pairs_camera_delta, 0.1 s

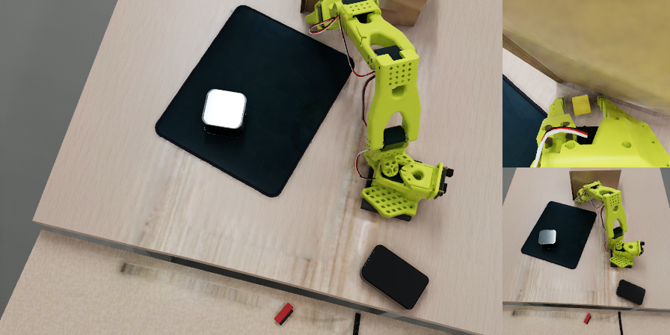R 128 -264 941, -11 -18 98, 99 -15 8, 37. Camera 825, 0 -32 -95

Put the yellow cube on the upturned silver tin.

position x=+0 y=+0 z=+0 grip=-3
